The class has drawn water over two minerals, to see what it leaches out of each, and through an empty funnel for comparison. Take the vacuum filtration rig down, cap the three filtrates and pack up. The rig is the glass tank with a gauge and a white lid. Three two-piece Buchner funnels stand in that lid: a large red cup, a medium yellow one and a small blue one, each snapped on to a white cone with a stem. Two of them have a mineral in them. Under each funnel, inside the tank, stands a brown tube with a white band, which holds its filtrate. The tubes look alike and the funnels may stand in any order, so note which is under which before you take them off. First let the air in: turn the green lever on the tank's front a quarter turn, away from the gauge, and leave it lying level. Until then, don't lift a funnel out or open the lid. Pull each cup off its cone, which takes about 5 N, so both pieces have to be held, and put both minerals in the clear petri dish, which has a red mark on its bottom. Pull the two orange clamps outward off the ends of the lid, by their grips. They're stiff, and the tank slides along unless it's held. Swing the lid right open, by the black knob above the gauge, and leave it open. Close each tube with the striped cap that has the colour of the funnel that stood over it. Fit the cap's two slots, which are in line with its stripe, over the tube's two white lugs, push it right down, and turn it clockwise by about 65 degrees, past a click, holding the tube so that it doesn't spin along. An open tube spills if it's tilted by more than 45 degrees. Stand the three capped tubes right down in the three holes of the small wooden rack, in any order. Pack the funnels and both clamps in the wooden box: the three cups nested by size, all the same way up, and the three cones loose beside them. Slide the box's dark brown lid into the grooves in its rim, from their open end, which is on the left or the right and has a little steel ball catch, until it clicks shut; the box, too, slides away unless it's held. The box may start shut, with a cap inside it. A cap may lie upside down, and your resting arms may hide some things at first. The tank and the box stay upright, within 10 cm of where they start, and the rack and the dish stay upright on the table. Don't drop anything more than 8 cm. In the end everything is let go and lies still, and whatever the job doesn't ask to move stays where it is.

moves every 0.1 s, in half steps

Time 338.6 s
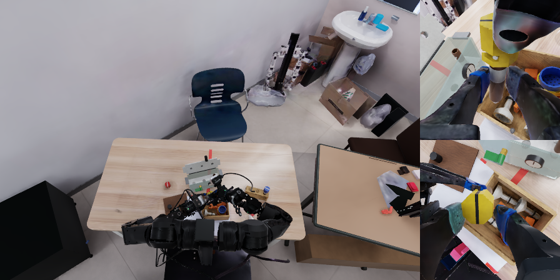C557 R503781350447579531575527561030e578749310 L502791353574529560554527420017e421750298

hold
L502500500500500500530
L502500500500500500530
L498506500496500502524
L488514503496498506506
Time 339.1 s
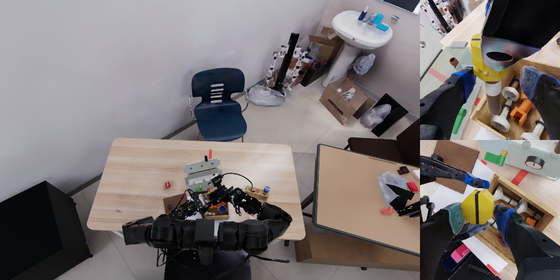C557 R502781351446578531575527560030e578749310 L504788352577526559553527419045e421750298

L484518505496496508500
L486514505496496506500
L490510502
L484504495
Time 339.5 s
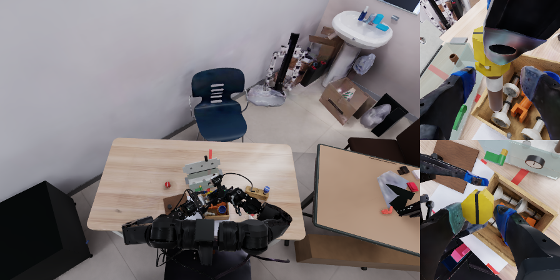C557 R502781350446579531575527560030e578749310 L503789353576528559553527419046e421749298

L475498487
L465488474
L458482462
R529504511498508496490 L471490475496498500500
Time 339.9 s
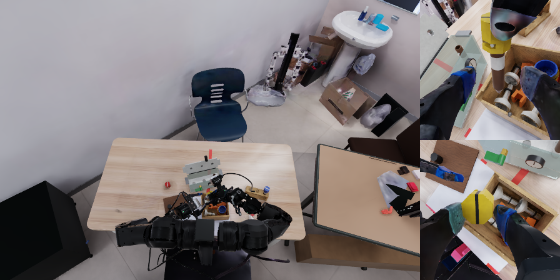C557 R503782350447579530575527560030e578749309 L496788348575529559553527420046e417744296

R557506519494514492490 L490500494492494502500
R594508536491522488490 L511504532478478505500
R614510547489528486490 L521508557462466510500
R624512550489532484490 L537498576458458508478
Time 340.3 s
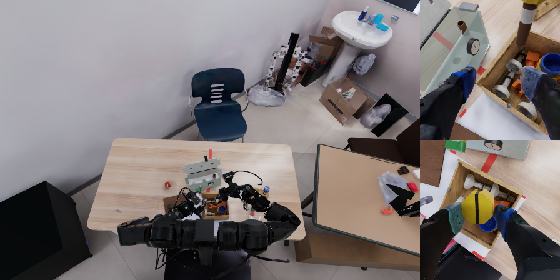C557 R518783355456584531583526549030e583744306 L495792352564545563562518424046e418746297

R622510551489530486490e519482479 L538496586458454508478
R622508551489530486490e511490483 L542496586456456508487
R622510549487532487490 L540498588456456510500
R622512547487532487490 L540498590456454510500e622534591
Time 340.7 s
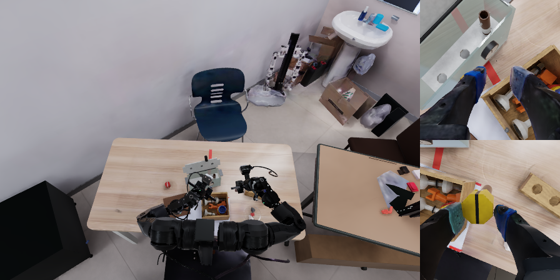C557 R544787365473591530594520527030e587740304 L501794369533574558585502448025e437757313

R622508549489530486490 L540498588454454510500e632514590
R594512540494524490490 L538502586454452510500
R565518529496518492490 L536502586454454512500
R529520515498508496490 L529498565468468509500
